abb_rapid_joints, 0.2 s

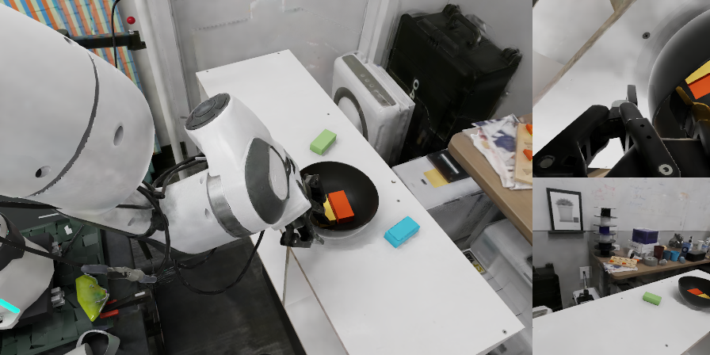R joints -72 33 53 -134 -110 161 117, 555 -104 353, 49 -12 -87, 62 75 24, 37. Camera 339 -445 974, 20 61 -77, 95 -31 0
MoveAbsJ [-72.4,32.8,53.1,-133.6,-110.1,161.0,117.2], vmax, fine, tool0;
g_MoveTo 37.2;

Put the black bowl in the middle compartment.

g_MoveTo 37.6;
